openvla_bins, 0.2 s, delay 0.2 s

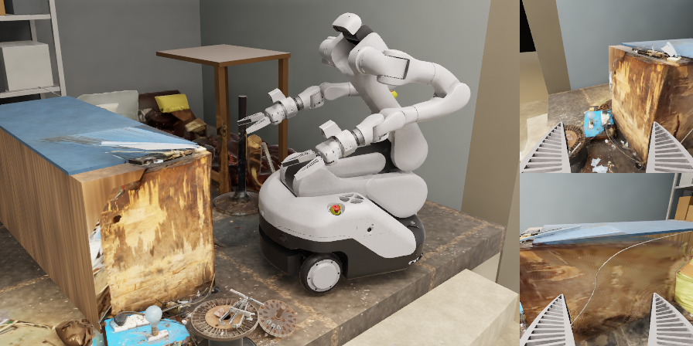R -67 -196 2238, -90 41 -15, -30 -34 89, 119. L 105 -10 1785, -89 45 -12, -28 -32 90, 119. Base. Camera 1133, 0 -94 -34

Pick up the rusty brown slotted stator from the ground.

128 126 109 146 107 135 237 122 145 127 134 129 125 253 128 128 128
